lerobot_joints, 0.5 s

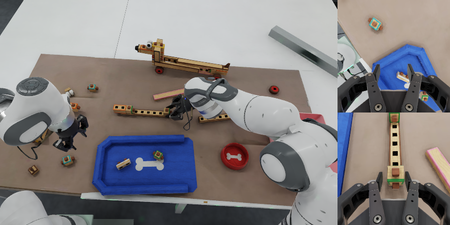R joints 11 28 18 -109 61 144 -109, 558 18 37, -1 71 -70, 100 -1 -2, 49. L joints -52 -53 29 -151 24 100 -99, 305 349 203, -1 0 -100, 90 -44 -1, 58. Camera 0 -1 975, 51 1 -86, 6 -100 2
{"right_j1.pos": 11.4, "right_j2.pos": 28.1, "right_j3.pos": 17.7, "right_j4.pos": -109.3, "right_j5.pos": 60.5, "right_j6.pos": 143.5, "right_j7.pos": -109.3, "right_grip.pos": 55, "left_j1.pos": -51.9, "left_j2.pos": -53.2, "left_j3.pos": 29.2, "left_j4.pos": -150.8, "left_j5.pos": 23.5, "left_j6.pos": 100.3, "left_j7.pos": -99.3, "left_grip.pos": 66}

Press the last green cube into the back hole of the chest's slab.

{"right_j1.pos": 11.4, "right_j2.pos": 27.7, "right_j3.pos": 17.6, "right_j4.pos": -108.9, "right_j5.pos": 60.4, "right_j6.pos": 143.5, "right_j7.pos": -109.0, "right_grip.pos": 57, "left_j1.pos": -51.9, "left_j2.pos": -53.2, "left_j3.pos": 29.2, "left_j4.pos": -150.8, "left_j5.pos": 23.5, "left_j6.pos": 100.3, "left_j7.pos": -99.3, "left_grip.pos": 66}
